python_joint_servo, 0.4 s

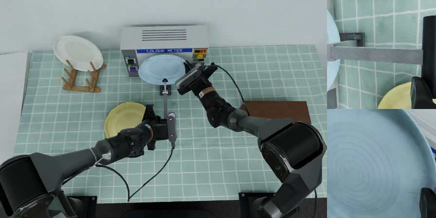R joints 30 107 -49 11 -44 -38, 449 -72 166, 91 37 -19, 41 -79 45, 2. L joints -54 94 -48 51 23 -6, 274 31 89, 54 -24 -81, -83 -1 -55, 18. Camera 3 -5 858, 38 2 -92, 0 -100 -2
right.servo_j([0.521, 1.869, -0.849, 0.199, -0.773, -0.670])
right.gripper.move(0.002)
left.servo_j([-0.937, 1.639, -0.833, 0.882, 0.404, -0.101])
left.gripper.move(0.018)

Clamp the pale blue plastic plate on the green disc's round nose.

right.servo_j([0.519, 1.887, -0.900, 0.230, -0.742, -0.744])
right.gripper.move(0.000)
left.servo_j([-0.923, 1.631, -0.877, 0.805, 0.438, 0.003])
left.gripper.move(0.000)
